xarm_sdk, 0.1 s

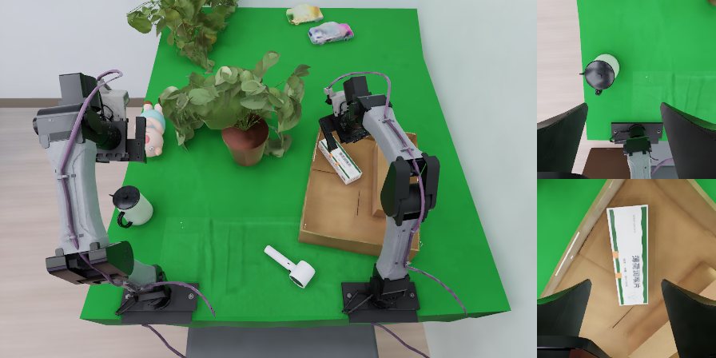R 448 -230 119, 38 15 -92, 40 -92 2, 86. L 270 351 307, 47 0 -88, -1 -100 -1, 87. Camera -168 14 974, 49 -1 -87, -1 -100 1
right.set_servo_cartesian([447.9, -230.0, 118.9, 178.7, -23.7, 24.2])
right.set_gripper_position(845)
left.set_servo_cartesian([269.9, 351.3, 307.2, -179.7, -28.3, -0.5])
left.set_gripper_position(850)

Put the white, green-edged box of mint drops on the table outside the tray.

right.set_servo_cartesian([457.3, -237.1, 79.4, 178.3, -23.9, 27.6])
right.set_gripper_position(849)
left.set_servo_cartesian([269.9, 351.3, 307.3, -179.7, -28.3, -0.5])
